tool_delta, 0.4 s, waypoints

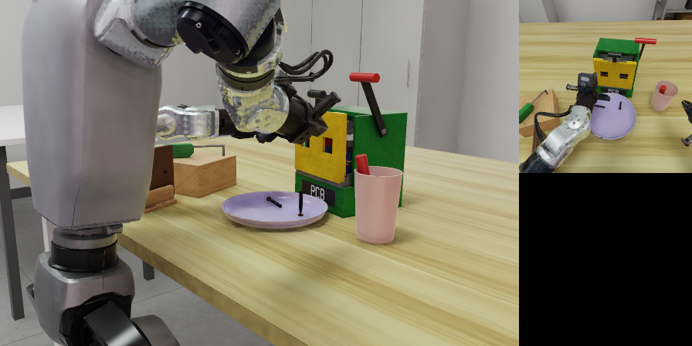R 89 99 724, 57 27 77, -69 67 27, 0. L 35 118 982, 87 1 49, -49 0 87, 0. Camera 291, 0 22 97, 100 0 0

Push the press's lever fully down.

R458426566526513550500 L500500500
